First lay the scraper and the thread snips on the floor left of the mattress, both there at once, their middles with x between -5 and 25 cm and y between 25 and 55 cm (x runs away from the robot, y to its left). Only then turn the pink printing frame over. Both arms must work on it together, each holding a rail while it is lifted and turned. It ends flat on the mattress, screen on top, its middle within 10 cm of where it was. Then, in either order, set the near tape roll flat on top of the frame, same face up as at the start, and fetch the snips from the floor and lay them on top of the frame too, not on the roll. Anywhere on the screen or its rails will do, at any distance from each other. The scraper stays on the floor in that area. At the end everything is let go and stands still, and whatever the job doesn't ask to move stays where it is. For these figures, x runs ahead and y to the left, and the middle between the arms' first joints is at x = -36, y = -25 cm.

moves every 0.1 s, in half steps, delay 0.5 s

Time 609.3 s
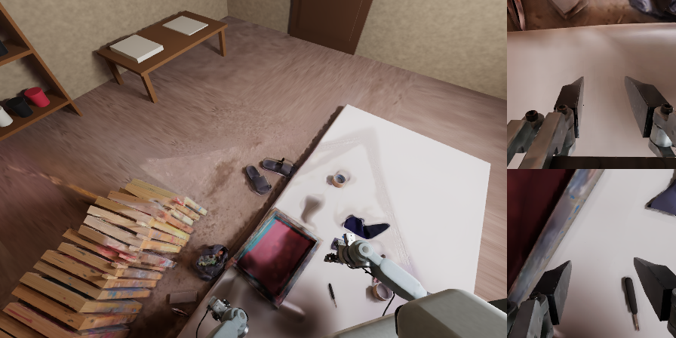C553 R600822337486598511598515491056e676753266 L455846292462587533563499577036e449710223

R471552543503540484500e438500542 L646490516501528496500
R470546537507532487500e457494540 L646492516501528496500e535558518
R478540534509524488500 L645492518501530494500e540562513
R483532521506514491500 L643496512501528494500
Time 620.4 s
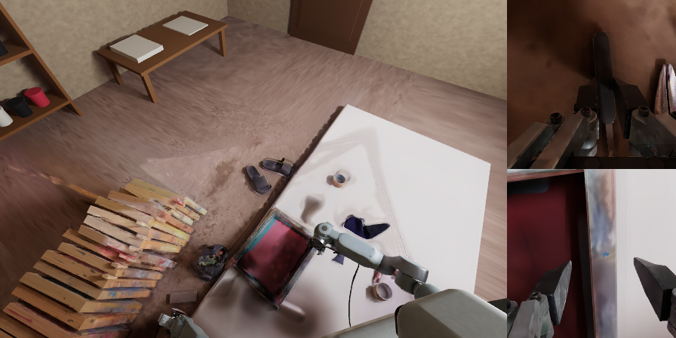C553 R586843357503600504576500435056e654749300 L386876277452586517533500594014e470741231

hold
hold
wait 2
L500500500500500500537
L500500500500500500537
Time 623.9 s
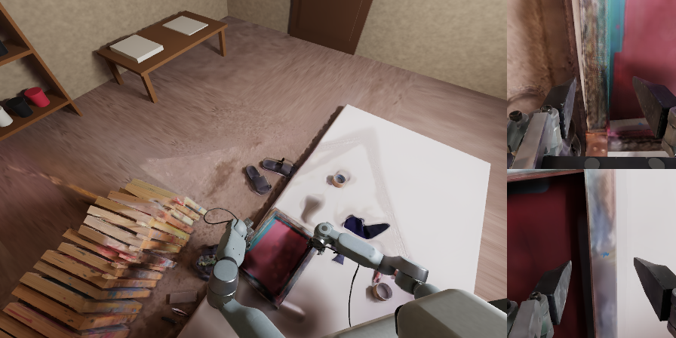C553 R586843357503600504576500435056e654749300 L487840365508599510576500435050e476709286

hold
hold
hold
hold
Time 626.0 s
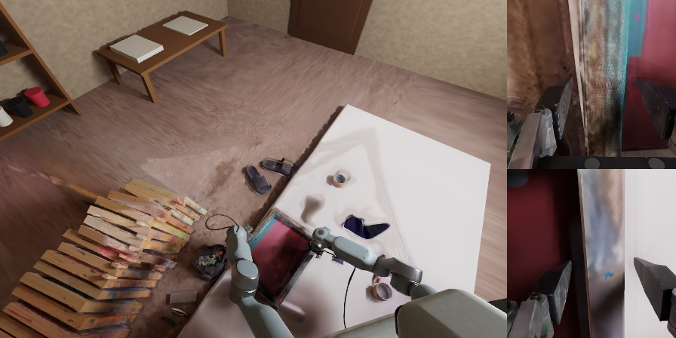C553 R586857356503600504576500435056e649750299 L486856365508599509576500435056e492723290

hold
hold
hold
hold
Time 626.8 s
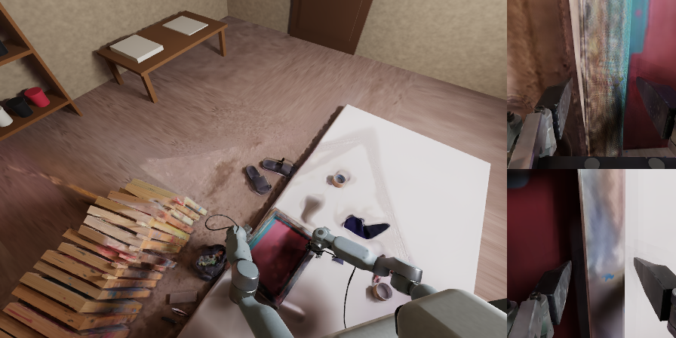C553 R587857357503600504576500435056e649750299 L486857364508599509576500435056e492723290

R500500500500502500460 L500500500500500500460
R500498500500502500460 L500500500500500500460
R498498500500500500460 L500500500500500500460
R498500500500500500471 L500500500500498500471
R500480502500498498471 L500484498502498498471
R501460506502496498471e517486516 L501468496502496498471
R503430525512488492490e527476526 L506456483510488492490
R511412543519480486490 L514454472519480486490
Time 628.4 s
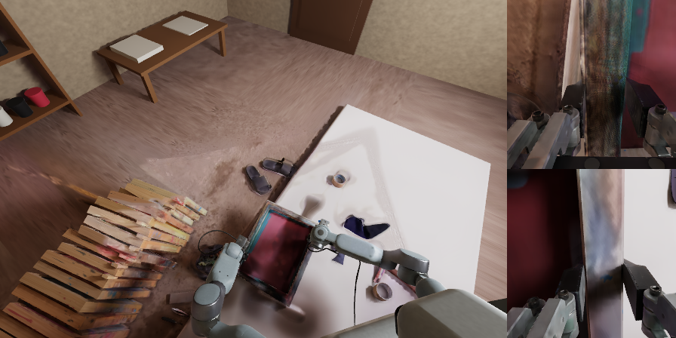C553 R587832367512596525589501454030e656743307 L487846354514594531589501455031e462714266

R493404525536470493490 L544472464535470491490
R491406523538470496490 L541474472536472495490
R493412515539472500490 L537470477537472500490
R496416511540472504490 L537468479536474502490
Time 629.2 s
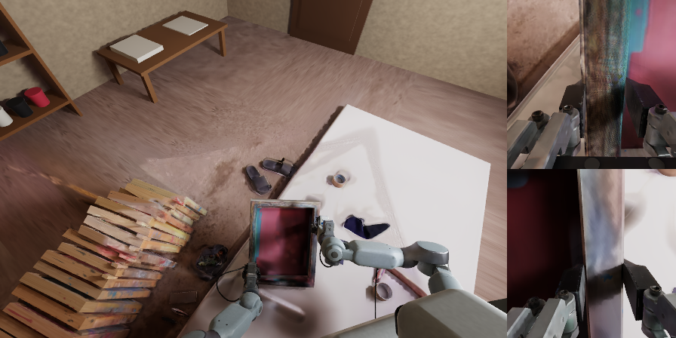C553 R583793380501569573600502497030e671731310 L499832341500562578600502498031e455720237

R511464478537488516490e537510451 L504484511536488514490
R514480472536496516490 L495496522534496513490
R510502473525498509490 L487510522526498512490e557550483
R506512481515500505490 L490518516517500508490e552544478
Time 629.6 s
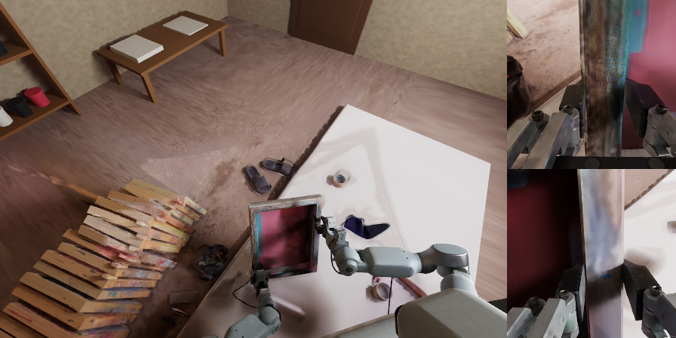C553 R583777382482544588598506517030e683725306 L504824339482537591598506517031e463732236

R501510488509500504490 L490516508509500504490
R499508494505500503490 L492512507
R498504498 L497508505
R498502500 L497506504e518514481
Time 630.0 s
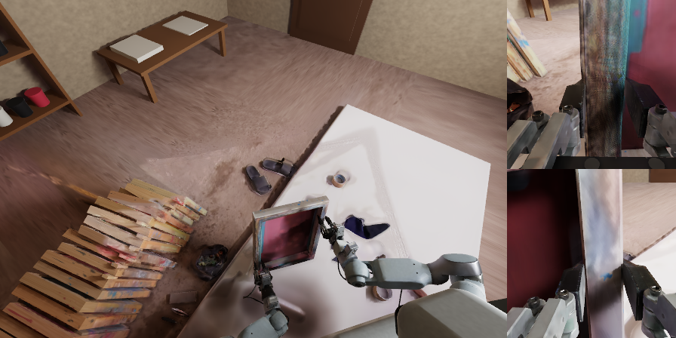C553 R585770378472517595596510526030e690726298 L505820342473511596596508526031e474744235

L498506502e516512481
L496504499
hold
hold
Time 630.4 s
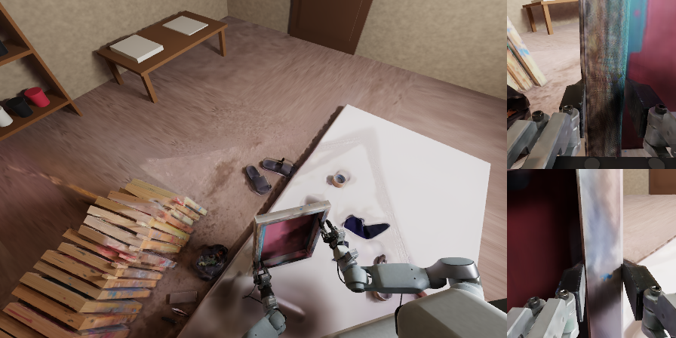C553 R586773376472511595596511527030e689729296 L504823343474504596596509526031e481750233

hold
hold
hold
hold
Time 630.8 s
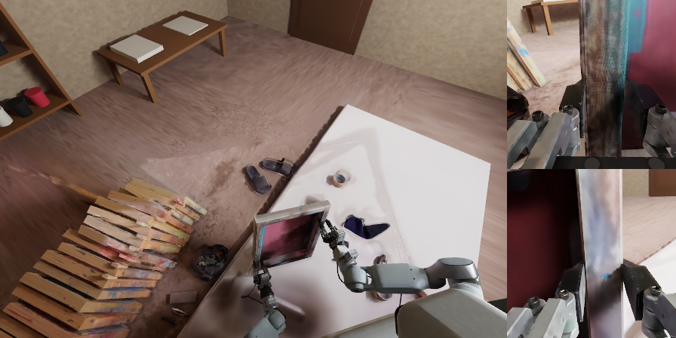C553 R586772376472510596596511527030e689729296 L504823344474504596596509526031e482751231

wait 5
L498502498500498500540
L498502498500498500540
L503492495493512503540
L509482494487524503534e444460466
L503460495479542504520e405420457
L507446495473552502511
L500432502470558506500
L512426509469560504500
L508424512471562504500
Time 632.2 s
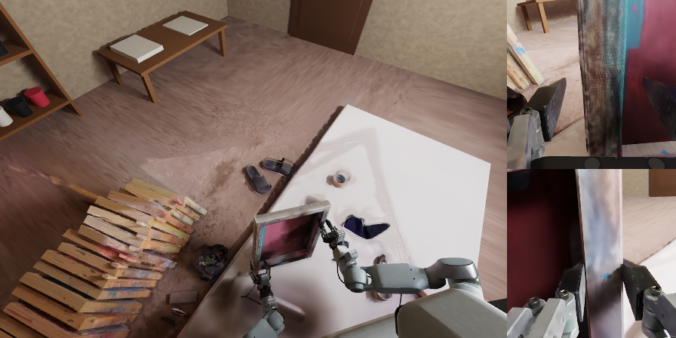C553 R586772376472510596596511527030e689729296 L504823343479508597597512520071e478747229

L505426517470562506500e454404496
L499432524470560508500e474434509
L497428532472558506500
L493434535472558506500
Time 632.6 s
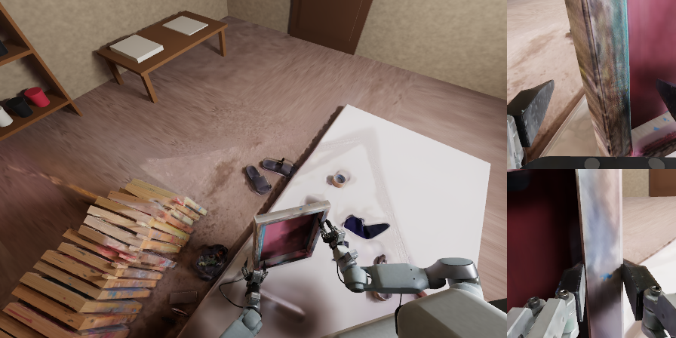C553 R586772376472510596596511527030e689729296 L504816342515530594597515480086e458726224

L492440537472558508500
L498446540474554509500
L498452538474552509500
L499472526480538506500
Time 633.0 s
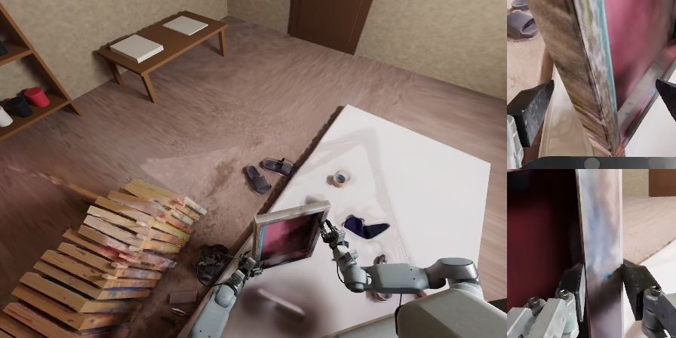C553 R586772376472510596596511527030e689729296 L507805342552553567576507436086e449708226

L497482526487524505500
L492500509493512505500
L498500510
L496504499
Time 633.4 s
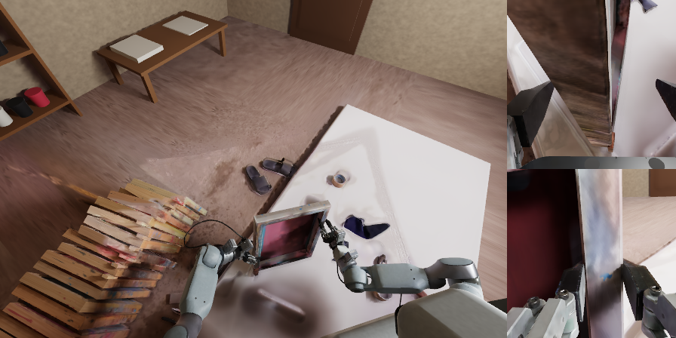C553 R586772376472510596596511527030e689729296 L508795346570566526542491410086e450707242

hold
hold
hold
hold
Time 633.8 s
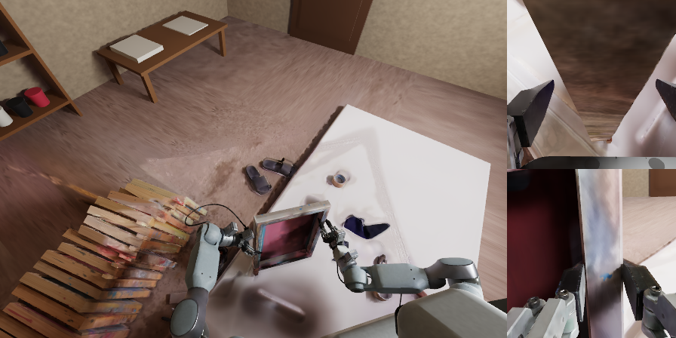C553 R586772376472510596596511527030e689729296 L509791349572569510528484405086e455708257

hold
L500500500500500500460
L500500500500500500460
L500500500500500500460
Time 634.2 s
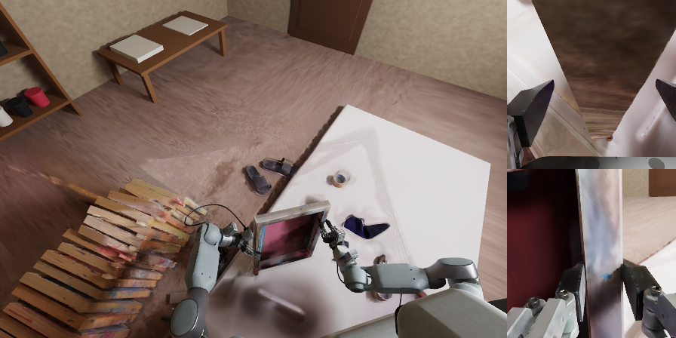C553 R585772376472510596596511527030e689729296 L508792349571569510528484405086e455707257

L500500500500500500460
L500500500500500500460
L500500500500500500464
L500500500500500500464
L500500500500500500464
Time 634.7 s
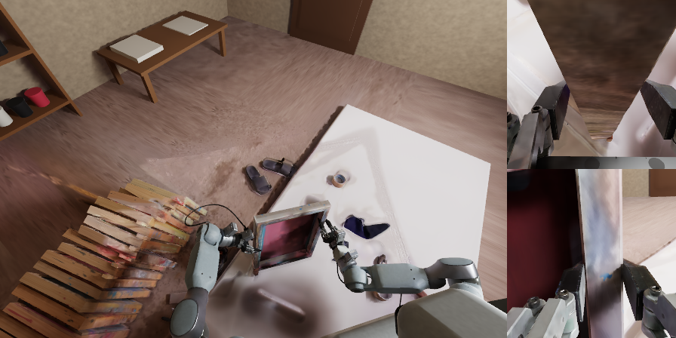C553 R585772376472510596596511527030e689729296 L508792349571570509528484405052e455707257

R502500500500502500540
R502500500500502500540
R503504496499488496540
R504506493497474493537
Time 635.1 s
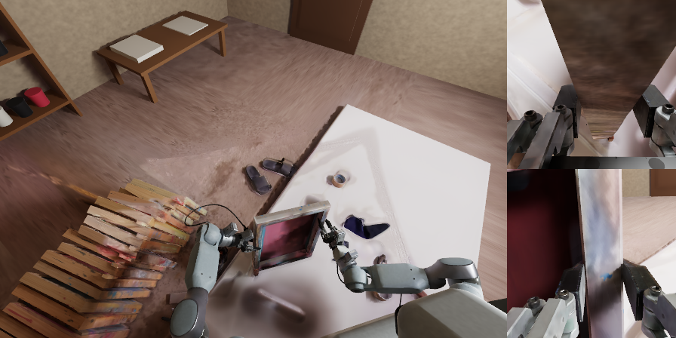C553 R585772376472510595596511527030e689729296 L508792349571570509528484405037e455707257

R510516490495458487523
R507520487491444484513
R517522495492438482500e565408475
R518522504492438482500e545428479
R519522514492440482500
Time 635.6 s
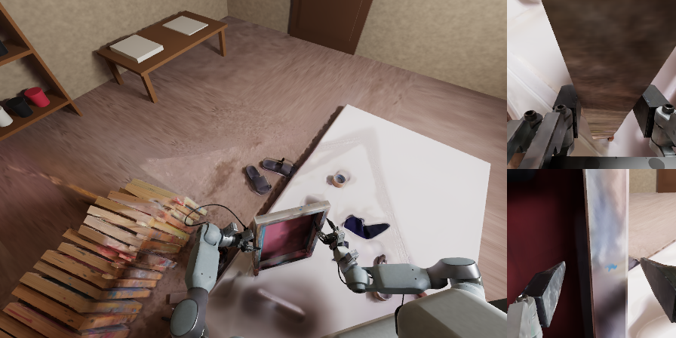C553 R585774374466513593594510533072e692726295 L508792349571570509528484405037e455707257

R516520520494438482500
R515522528494438482500
R512526531494440480500
R502526531494440482500
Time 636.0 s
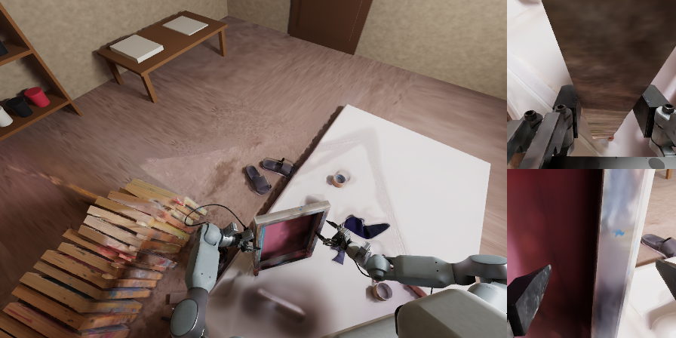C553 R584781369432525569572506569089e703710293 L508792349571570509528484405037e455707257

R498530530494438482500
R496536528494440482500
R495538525494444482500e377540589
R495532523497462485500e397530564
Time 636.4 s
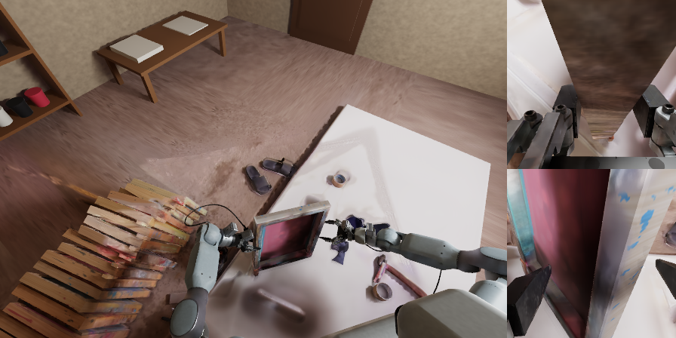C553 R585787367413538533538506592089e705704295 L508792349571570509528484405037e455707257

R493520523498478491500
R503510517499490496500
R501504513
R504500509
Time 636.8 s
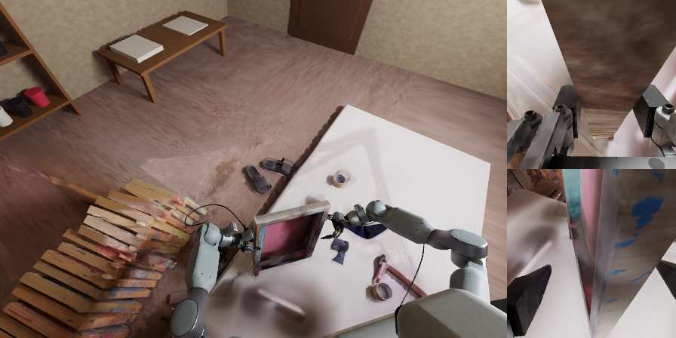C553 R583795367415550482486513598089e686710313 L508792349571570509528484405037e455707257

R501496504
R501496504
R501496504
R501498504
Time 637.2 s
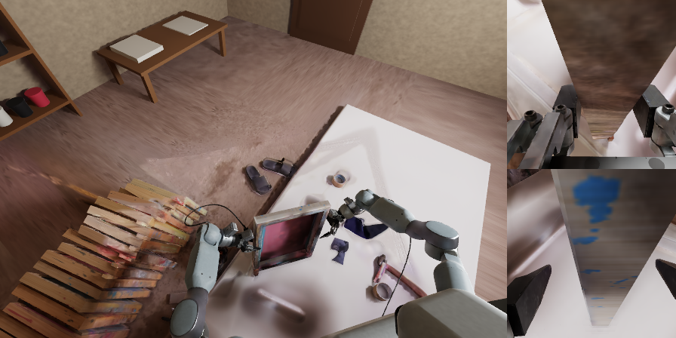C553 R581799368422553468472516595089e672714321 L508792349571570509528484405037e455707257

hold
hold
R500500502502500500460
R500498502502500500460
R500498500500500500460
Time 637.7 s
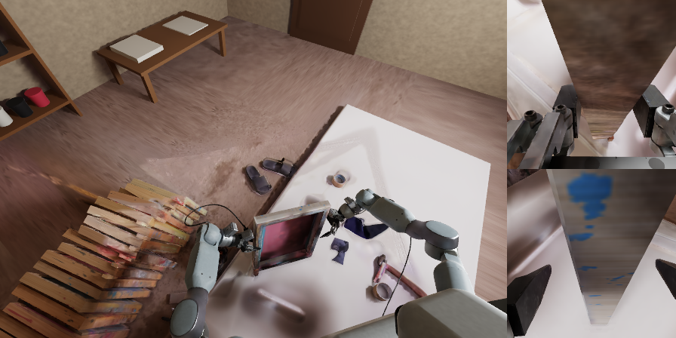C553 R581799369422554468472516595089e672714321 L508792349571570509528484405037e455707257

R500500500500500500460
R500500500500500500460
R498500502500500500463
R498482502504500501464 L500480500504500501490
R500462500508502502464e536468495 L500462500508500502490e483472482
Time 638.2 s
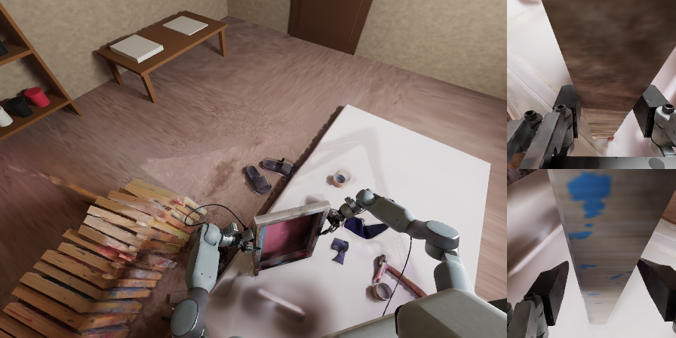C553 R582798369422554468472515595055e672714321 L508792349571570509528484405037e455707257

R499454494525504505490e570456476 L500460498526504503490e473470453
R499456487539504508490 L500468492540506506490
R499464475543502507490 L502484480544506505490
R501470474546502506490 L503494478544506503490
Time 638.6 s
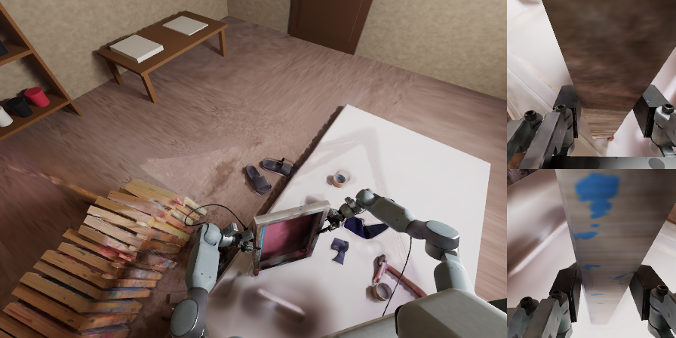C553 R582798369422554468472515595036e674713321 L508791349571570510528485405037e454707256

R501484474546502504490 L503510478545504501490
R499494473546502504490 L503520478545504501490
R499512473543502507490 L503532478544504505490
R501528476543500509490 L505542478543502507490
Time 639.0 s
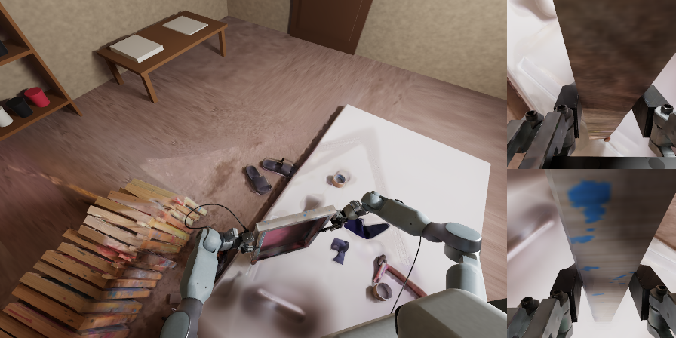C553 R582791369420557482475494597036e686707315 L508786349569569523526506404036e450703247

R503548476543500511490 L505556477543502509490
R501560476543500511490e507544469 L503564478541502509490
R501572476543498509490e495556474 L503576478540506513490e517554485
R502580480543496507490 L500584482540506515490e524566493
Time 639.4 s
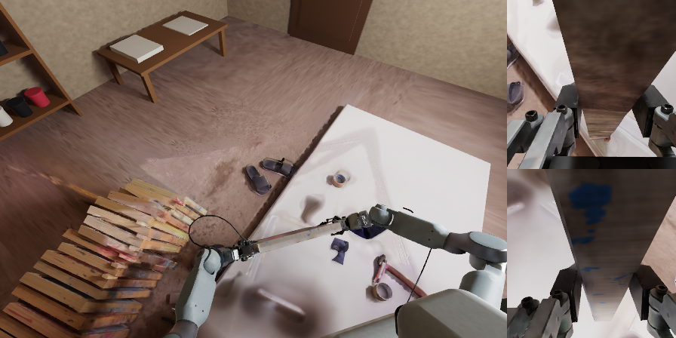C553 R582789366418557505478460589036e697702306 L508788347568559544523540411036e447702234

R501582484541492498490 L499586485534510522490
R503584484539486490490 L497588487529514529490
R502582488538484484490 L493582492528514532463
R504584491539486480463 L493582494525514536461
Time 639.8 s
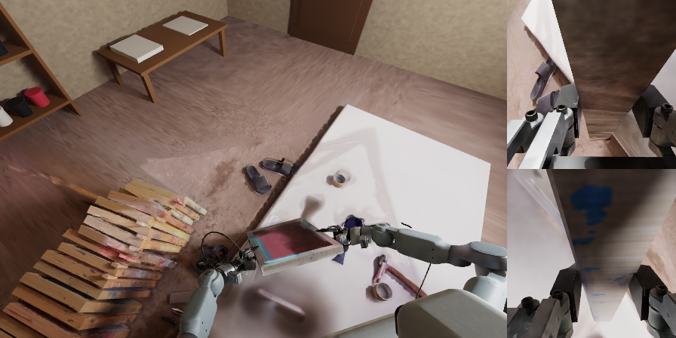C553 R582798363414546522481431570036e700707300 L508798345565546561517569430036e448706229

R504588491539488478461 L493586494522512539460
R504590493538488475460 L493588496524510540460
R502598492540490476460 L493598494527508538460
R499604494541492480460e450568485 L495606495527506536460
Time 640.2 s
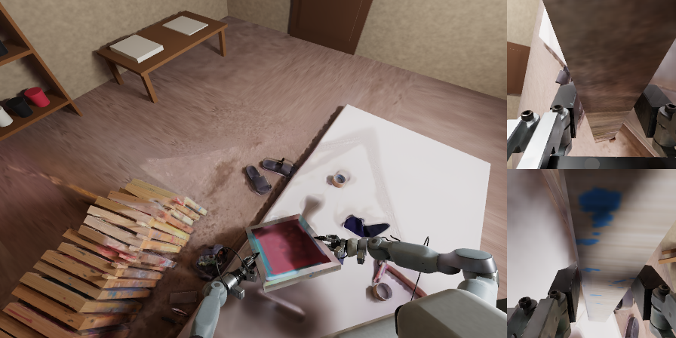C553 R582813361413539530476413544039e695718299 L509814342563540566498586450041e453718230

R500602492533496487460e441576477 L497604495524504530460
R499594494528500494460 L499596496522502521460
R498570498521500496460 L498572498516500512460
R497550495513500499460 L499554494509500508460
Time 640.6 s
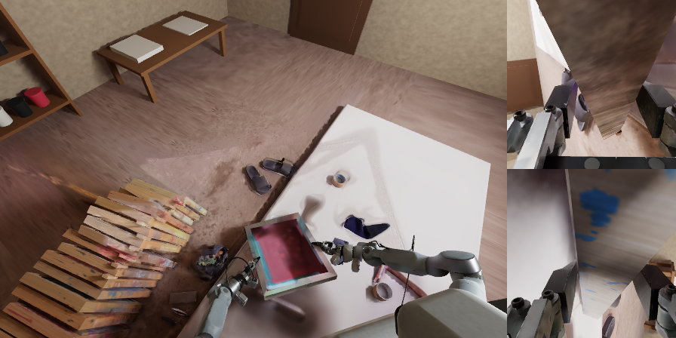C553 R583830361417544535459410514045e689726299 L508830342557544570470590468047e458726234

R496526497 L499528496
R496512497 L498514498
R495502497 L500506498
R495500497 L500504498
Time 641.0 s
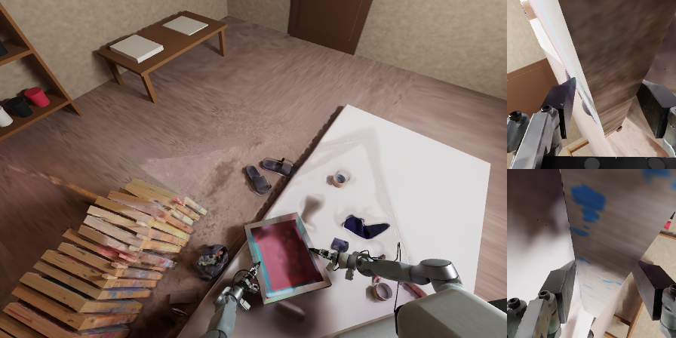C553 R583848360420541543452413492048e678739296 L507848342551540576453587486050e469739239

R495500497 L500504498
R496500499 L500504498
R496500499
R496500499
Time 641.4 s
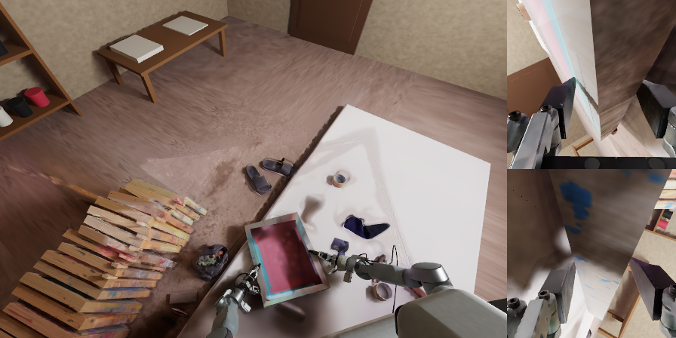C553 R584853360420539545451413488048e673743295 L507852342551539577451587488050e474743241

R496500499
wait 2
R498498500500498500514 L502502500500500500514
R498498500500498500507 L502500500500500500505
R510496502500500500505 L490498498
R525496507 L477498493
R545488511 L457492489
R562484517 L439484487
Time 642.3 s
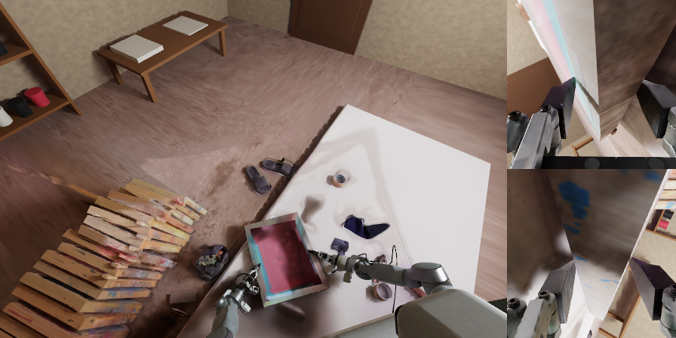C553 R583853360420539545451414489048e673743295 L507853341550539577451586488050e474743241

R583460505493514505500 L422466484500486490500
R595444485482528508500 L414454480496474479500
R598452459468544514500 L418464471493458466500
R583462444461556520500 L426474472491448455500
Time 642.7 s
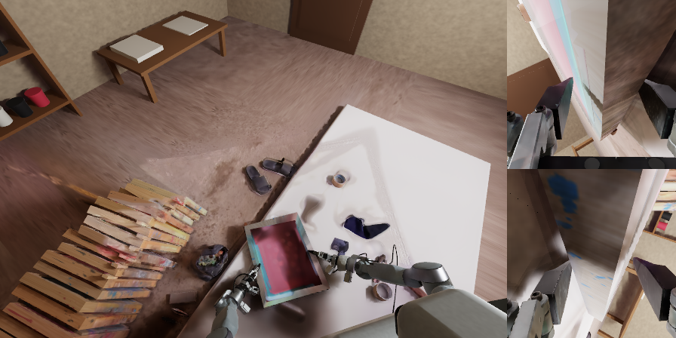C553 R584852360419539544452413489055e675742295 L506853340551539577452587488055e474743240

R571474433457558522500 L440488467492446451500
R569480435457558520500 L435490470492444451500
R565484442457558520500 L437494470492444451500
R562488439457558522500 L439492471493444454500
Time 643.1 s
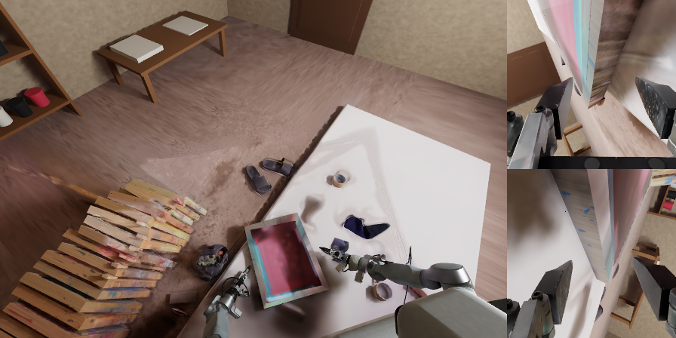C553 R601844360425539553455411503054e687734291 L491847337544536582463591480055e469740235

R561490443459558522500e537468451 L441494471493444454500
R559490443459558520500e532468454 L443496472494444452500e508498442
R559492443457558520500 L442496474496442452500e510498445
R557492444459558520500 L440496473496440452500
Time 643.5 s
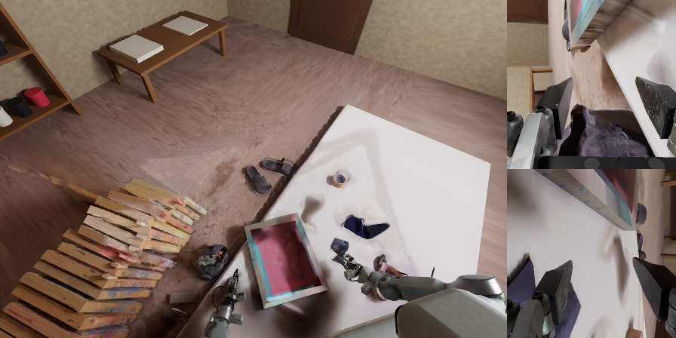C553 R616839350445548569480413544054e701726279 L478845331520531593507594467055e469740223

R558492447459558520500 L444498474495442454500
R559492445459558520500 L440496475495444454500
R561492445461558518500 L438496475497442454500
R559494443461558518500 L436496474497442456500
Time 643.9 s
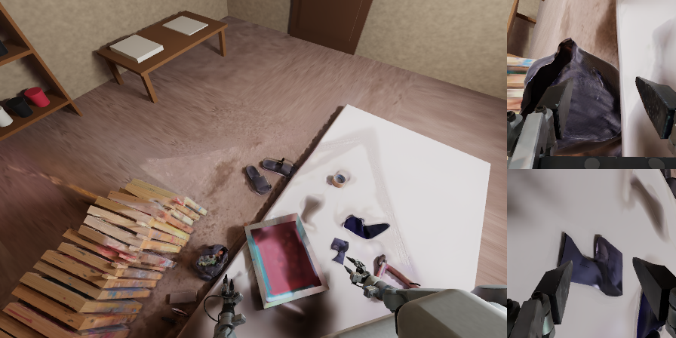C553 R629837339467563571518430570054e708719271 L465846324492534594550582474055e469739212

R564496440459558520500 L436500472497442456500
R570496441461558520500 L430500473496442458500
R572498438464554517500e518434500 L425500470498440459500e514506482
R575502434464552515500e516434503 L421502469498438459500e517512485
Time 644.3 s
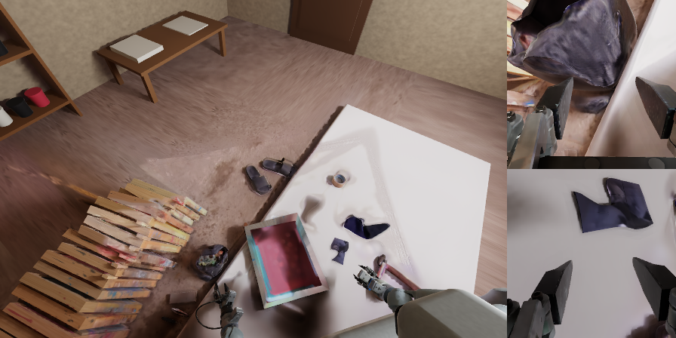C553 R640837328486579559558458570054e712711268 L454847317467546582581558500055e471738205

R562506448475536511500 L414508461498436461500
R552508466487520505500 L406506462498436463500
R531508478494508501500 L391512453497434467500
R520504492 L378514450498434469500
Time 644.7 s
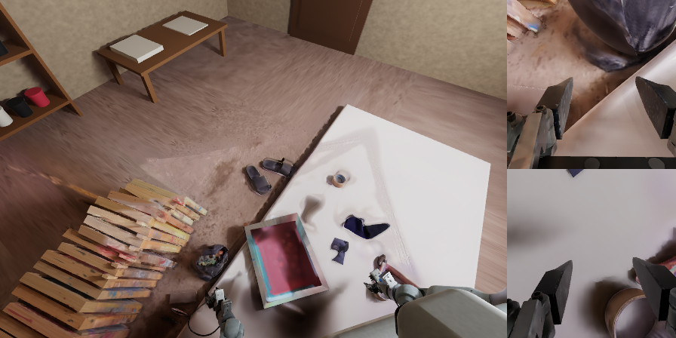C553 R652836315493592538588488546054e716701267 L441850310453562563588531535055e471738201

R511500498 L375522443497442475500
R509500498 L372526438498448481500
R511500498 L404524451498464489500e502514547
R509502498 L432520465497480495500
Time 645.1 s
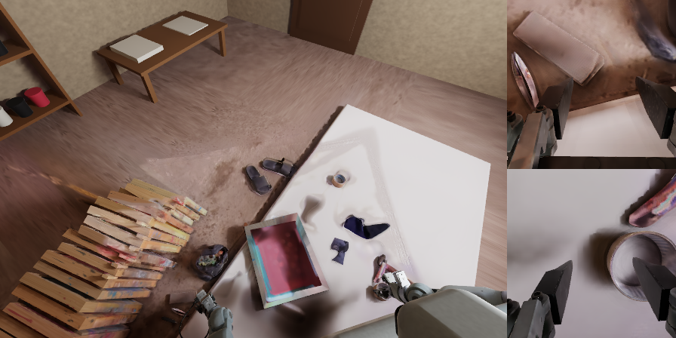C553 R662837306493597524597501525054e718692268 L426854301451579538570508571055e474740201

R507502497 L468512485498492498500
R504502499 L481500492
L492496498
L494496501
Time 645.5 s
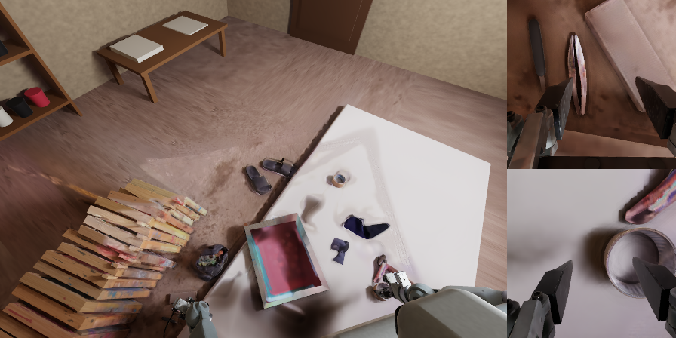C553 R662838305493597524597501525054e718692268 L405859290455587519540500592055e475744209

L494496501
L494496501
L494496499
L496496499
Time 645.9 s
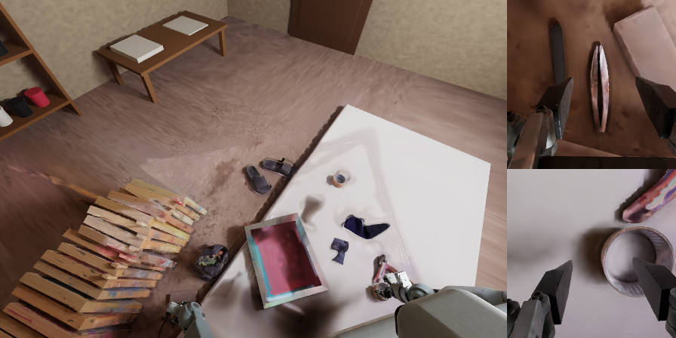C553 R663838305494597524597500525054e718691268 L399862287456588516534500594055e475745213

hold
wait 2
R503524496500500500482 L502524500500498500488
R506550493500500500482 L504550501500498500488
R504564489498502500487 L511566498500498498491
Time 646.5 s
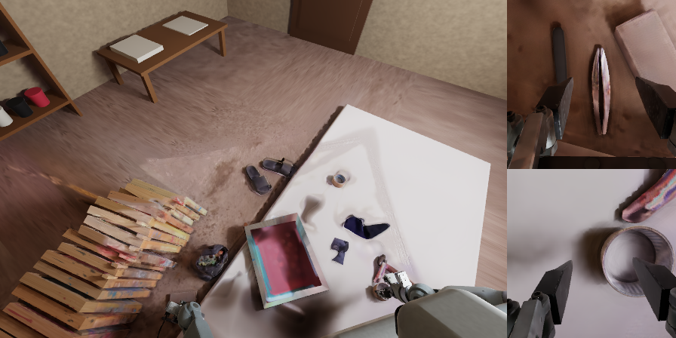C553 R663838305494597524597500525054e718692268 L399861287455588516534501594055e475745213

R505562495 L508564493
R502552500 L500548492
R502544500 L499538494
R500524500 L499520496
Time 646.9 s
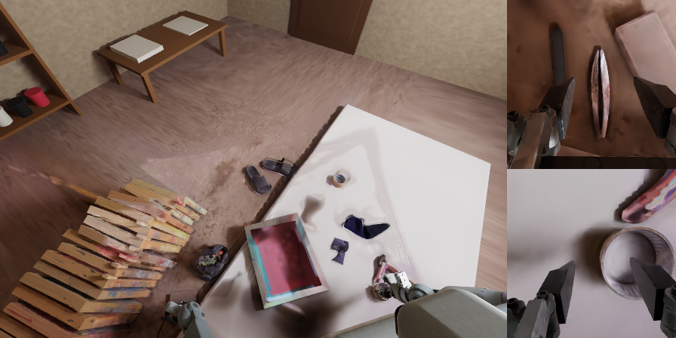C553 R664841305494597524597500525044e718694267 L398864288455588516534500594049e475745215

R500508500 L501508496
hold
hold
hold
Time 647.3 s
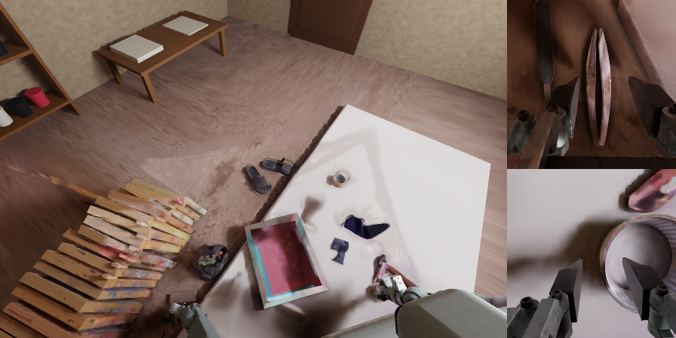C553 R664852304494597524597500525036e716704264 L400874288456588516533499594043e478748223

R498500502500500500464 L500502500500500502460
R498500502500500500464 L502504500500500502460
R500500500500500500475 L504504501500500500468
R500500500500500500494 L502502500500500500483
L502502498500500500483
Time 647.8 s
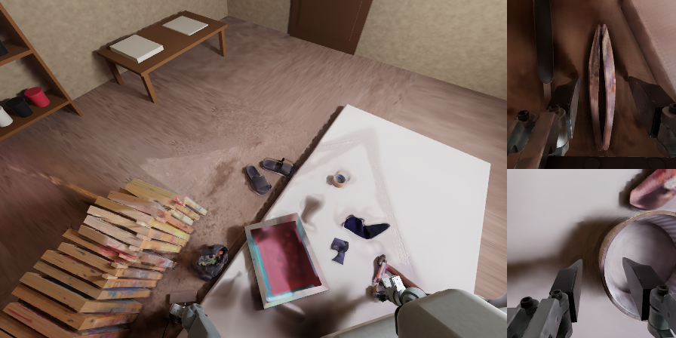C553 R665854304494597523597500525036e715706263 L399876287456588516533500594043e479749226

L502502498498500500483
hold
hold
hold
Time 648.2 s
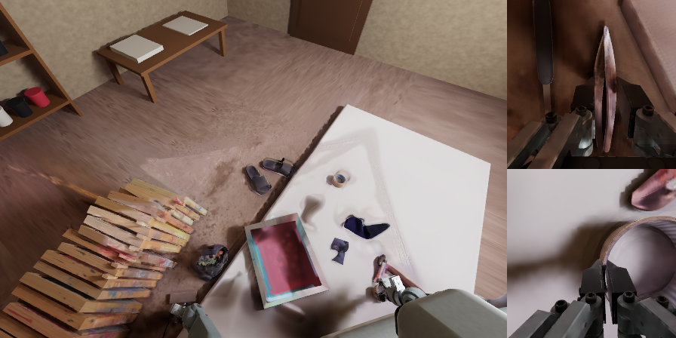C553 R664854304494597523597500525004e715706263 L399876287455588516533500594018e479749226

hold
R496480499 L502476500
R490460498 L502448500
R466434507 L510402512504508501490
